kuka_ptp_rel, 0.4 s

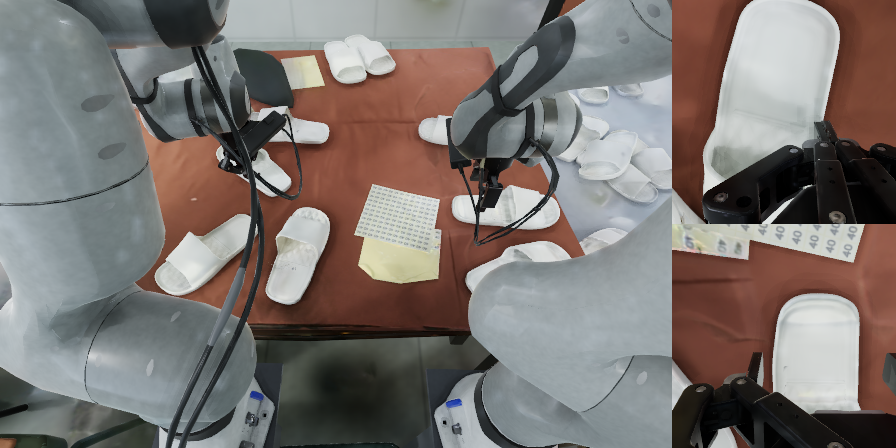R joints -35 9 28 -148 -9 155 96, 443 -272 60, 0 0 -100, 100 -7 0, 87. L joints -10 22 14 -132 -12 152 -46, 523 272 35, 0 0 -100, -86 50 0, 0. Camera -111 12 710, 58 4 -81, 4 -100 -2

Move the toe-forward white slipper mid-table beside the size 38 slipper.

R: PTP_REL {A1 0.06, A2 -0.01, A3 -0.07, A4 0.00, A5 -0.04, A6 0.02, A7 0.03}
L: PTP_REL {A1 -0.85, A2 -0.70, A3 0.01, A4 -0.23, A5 0.49, A6 -0.41, A7 0.35}
L: GRIP(40.4)
